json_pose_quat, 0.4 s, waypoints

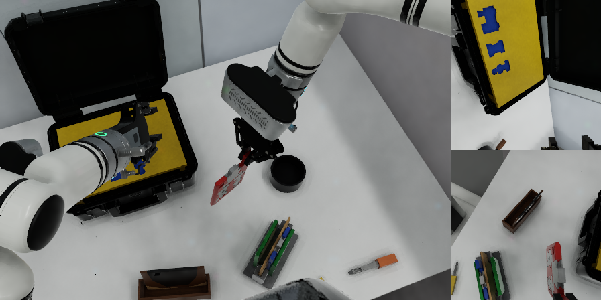R 372 -132 250, -5 29 -96, 92 39 7, 7. L 448 2 308, 58 -44 -68, 72 -12 69, 36. Camera 90 12 841, 45 -17 -88, -35 -94 0
{"right": {"position": [0.372, -0.132, 0.250], "rotation": [0.099, -0.541, -0.828, -0.108], "gripper": 0.007}, "left": {"position": [0.448, 0.002, 0.308], "rotation": [0.381, 0.741, 0.542, 0.113], "gripper": 0.036}}

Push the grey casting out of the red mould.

{"right": {"rotation": [0.102, -0.541, -0.828, -0.104], "gripper": 0.000}, "left": {"position": [0.374, -0.046, 0.286], "rotation": [0.387, 0.591, 0.699, -0.110], "gripper": 0.028}}
